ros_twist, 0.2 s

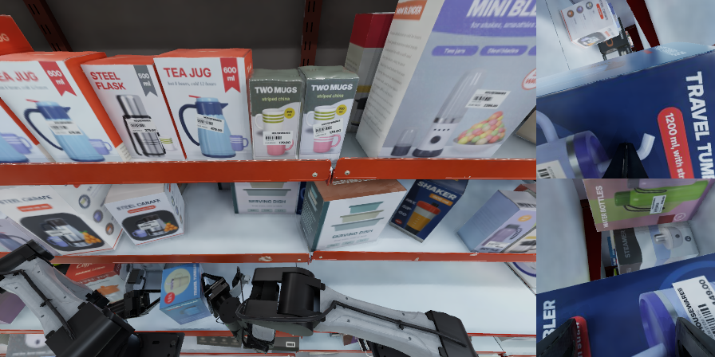R 198 219 213, 68 73 -11, -16 -1 -99, 59. L 164 345 214, 41 -91 0, -31 -13 94, 0. Camera -76 12 883, 77 1 -64, 1 -100 -1

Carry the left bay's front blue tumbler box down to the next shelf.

right_twist: {linear: {x: 0.060, y: 0.011, z: -0.104}, angular: {x: -0.02, y: 0.01, z: -0.13}}
right_gripper: {position: 0.060}
left_twist: {linear: {x: 0.063, y: -0.016, z: -0.110}, angular: {x: 0.29, y: -0.06, z: 0.32}}
left_gripper: {position: 0.000}
